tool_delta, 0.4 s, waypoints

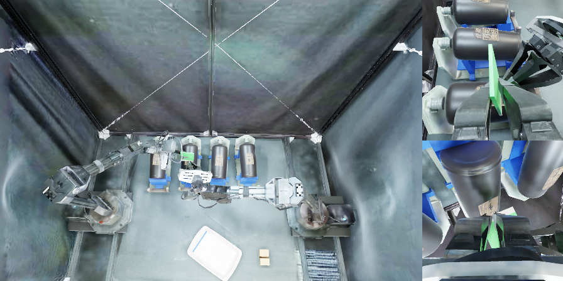R -88 1101 432, -35 54 76, -88 -47 -6, 0. L -105 1061 449, 85 52 1, -4 8 -100, 4. Camera 1260, 1 89 45, 100 -1 0

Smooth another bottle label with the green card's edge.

R499505499499499499500 L505499499500501501496
